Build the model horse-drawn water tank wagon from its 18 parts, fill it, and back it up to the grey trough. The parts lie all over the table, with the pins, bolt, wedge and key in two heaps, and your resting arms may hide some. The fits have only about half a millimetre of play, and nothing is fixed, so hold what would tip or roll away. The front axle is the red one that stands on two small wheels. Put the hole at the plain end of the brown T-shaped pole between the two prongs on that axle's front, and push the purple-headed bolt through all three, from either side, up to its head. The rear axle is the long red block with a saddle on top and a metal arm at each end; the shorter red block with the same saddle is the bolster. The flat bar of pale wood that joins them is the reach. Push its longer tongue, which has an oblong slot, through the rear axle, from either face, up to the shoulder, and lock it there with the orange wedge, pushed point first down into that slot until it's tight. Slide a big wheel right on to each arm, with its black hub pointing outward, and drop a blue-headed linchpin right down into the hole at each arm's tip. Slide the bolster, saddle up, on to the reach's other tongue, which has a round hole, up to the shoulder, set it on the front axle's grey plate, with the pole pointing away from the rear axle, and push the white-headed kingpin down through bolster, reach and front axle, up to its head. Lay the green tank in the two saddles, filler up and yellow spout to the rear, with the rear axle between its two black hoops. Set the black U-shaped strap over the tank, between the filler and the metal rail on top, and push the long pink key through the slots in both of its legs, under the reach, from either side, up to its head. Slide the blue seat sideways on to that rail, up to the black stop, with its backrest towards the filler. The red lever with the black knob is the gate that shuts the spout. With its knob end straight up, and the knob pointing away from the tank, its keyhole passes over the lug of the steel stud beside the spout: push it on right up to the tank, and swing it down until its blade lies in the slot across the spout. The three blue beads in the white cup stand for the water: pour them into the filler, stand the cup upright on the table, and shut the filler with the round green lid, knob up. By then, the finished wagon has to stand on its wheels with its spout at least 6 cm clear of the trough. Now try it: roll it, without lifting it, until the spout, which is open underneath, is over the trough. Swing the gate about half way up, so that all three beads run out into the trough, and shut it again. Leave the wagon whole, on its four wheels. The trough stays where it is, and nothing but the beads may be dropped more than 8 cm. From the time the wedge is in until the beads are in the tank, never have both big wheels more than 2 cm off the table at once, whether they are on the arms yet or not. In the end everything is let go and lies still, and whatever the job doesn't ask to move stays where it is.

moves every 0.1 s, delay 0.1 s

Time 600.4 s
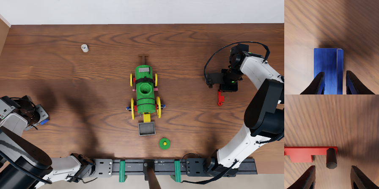C571 R597689328511599497515501599036 L379687290474592529578502562024

R500519497495500501500 L504512502498502498500
R500517497495500501500 L504510502498502498500
R500516497496500501500 L505509502498502498500
R500514498496500501500 L505509502498502498500
R500514498497500500500 L504508502498502498500
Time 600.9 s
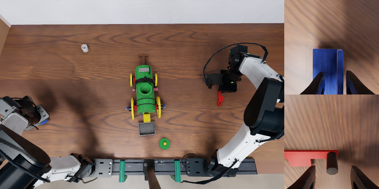C571 R597691328510599495515503599036 L379689290475592529578502562024

R500511499 L503506502
R500505500 L501503501
R499503500
R499502500
hold
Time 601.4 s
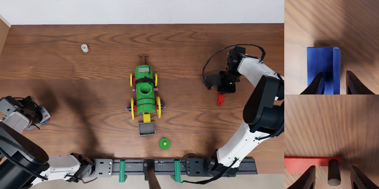C571 R597694328510599493515505599036 L380690290477593528579502562024

hold
hold
hold
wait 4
R500500499500500500465 L500499501500500500477
R500500499499500500465 L500499501500500500477
